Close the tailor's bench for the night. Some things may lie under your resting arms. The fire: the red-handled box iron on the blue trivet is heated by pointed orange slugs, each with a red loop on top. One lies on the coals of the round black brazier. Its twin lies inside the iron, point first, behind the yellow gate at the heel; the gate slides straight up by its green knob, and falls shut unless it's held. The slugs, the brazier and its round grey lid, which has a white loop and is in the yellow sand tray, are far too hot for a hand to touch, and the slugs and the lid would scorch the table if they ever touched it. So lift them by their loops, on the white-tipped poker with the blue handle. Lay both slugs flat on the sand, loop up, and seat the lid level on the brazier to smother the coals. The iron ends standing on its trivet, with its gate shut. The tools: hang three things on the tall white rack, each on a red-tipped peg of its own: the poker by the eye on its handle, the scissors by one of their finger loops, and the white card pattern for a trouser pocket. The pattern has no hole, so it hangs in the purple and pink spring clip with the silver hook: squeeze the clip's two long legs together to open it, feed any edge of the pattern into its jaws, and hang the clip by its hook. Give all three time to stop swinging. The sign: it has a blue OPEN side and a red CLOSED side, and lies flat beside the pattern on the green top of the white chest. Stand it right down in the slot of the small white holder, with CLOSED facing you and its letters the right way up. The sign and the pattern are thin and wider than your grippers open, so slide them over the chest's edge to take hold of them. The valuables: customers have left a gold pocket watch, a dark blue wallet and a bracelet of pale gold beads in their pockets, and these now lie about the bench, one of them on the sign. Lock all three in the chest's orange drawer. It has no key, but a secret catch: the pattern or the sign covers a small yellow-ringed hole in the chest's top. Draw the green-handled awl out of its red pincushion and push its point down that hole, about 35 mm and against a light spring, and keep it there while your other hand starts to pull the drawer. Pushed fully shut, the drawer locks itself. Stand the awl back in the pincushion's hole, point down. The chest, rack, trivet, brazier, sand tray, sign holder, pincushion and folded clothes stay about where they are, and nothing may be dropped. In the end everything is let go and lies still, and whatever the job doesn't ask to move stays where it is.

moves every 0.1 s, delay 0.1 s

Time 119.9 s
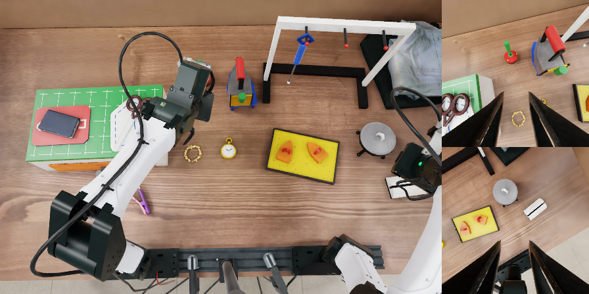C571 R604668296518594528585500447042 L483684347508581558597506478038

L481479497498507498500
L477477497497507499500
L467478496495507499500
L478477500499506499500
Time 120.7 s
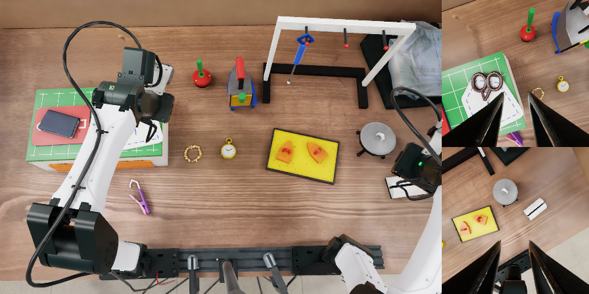C571 R604668296518594528585500447042 L461682341508592539596503472038

L478491502496507500500
L477493499494507500500
L473492500494506501500
L477492502496506501500
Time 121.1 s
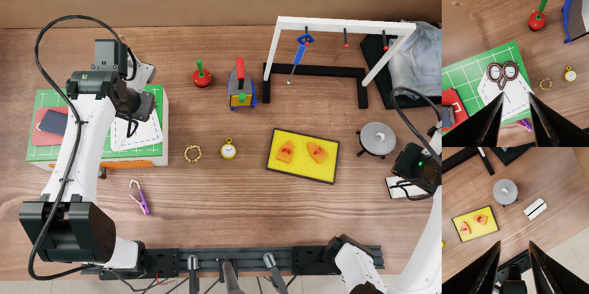C571 R604668296518594528585500447042 L450681339508595530595501469038

L488493503498506500500
L493498504500505499500
L497502505500504499500
L497505504500503499500
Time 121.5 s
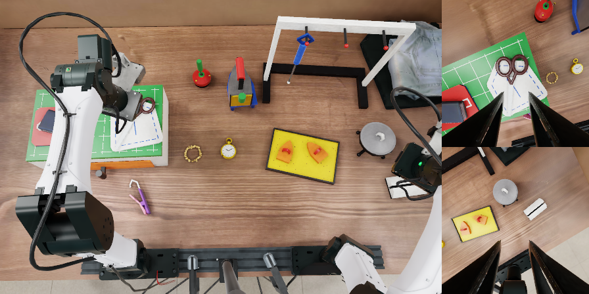C571 R604668296518594528585500447042 L445681339508596525594501466038

L498506504
L498507504500502499500
L499509501
L499512500497502499500
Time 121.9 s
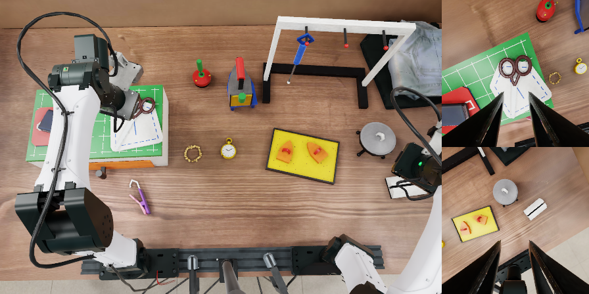C571 R604668296518594528585500447042 L443682340508596526593502464038

L499512499497501499500
L500509500
L501506500
L501505500
